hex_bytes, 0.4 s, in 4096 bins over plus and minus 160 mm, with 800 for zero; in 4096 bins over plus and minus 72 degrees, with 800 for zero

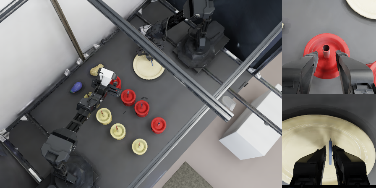R 49 1447 638, 5 98 -17, 97 0 26, 10. L -152 1361 471, 26 73 64, 93 0 -38, 26. Camera 1462, 0 96 29, 100 0 0

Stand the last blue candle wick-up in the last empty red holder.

8007FB7FE800800800DAA7EA7FE80F8017FB7FAA5D
